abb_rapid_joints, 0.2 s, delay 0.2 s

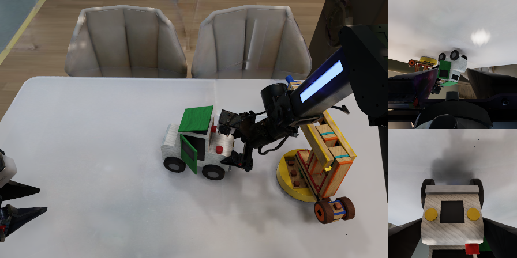R joints 4 136 74 -5 -34 -60, 438 -110 89, 23 60 -76, -94 34 -1, 74. L joints 34 119 57 -43 52 101, 296 305 176, 32 -73 -60, 86 49 -13, 52. Camera 5 27 702, 64 -7 -76, -11 -99 0
T_ROB_R: MoveAbsJ [4.4,136.2,74.0,-4.8,-34.4,-59.9], vmax, fine, tool0;
T_ROB_R: g_MoveTo 74.2;
T_ROB_L: MoveAbsJ [34.0,119.0,56.8,-42.5,51.6,100.8], vmax, fine, tool0;
T_ROB_L: g_MoveTo 51.5;

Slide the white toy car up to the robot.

T_ROB_R: MoveAbsJ [3.7,137.4,77.3,-11.5,-36.2,-66.2], vmax, fine, tool0;
T_ROB_R: g_MoveTo 33.6;
T_ROB_L: g_MoveTo 51.7;
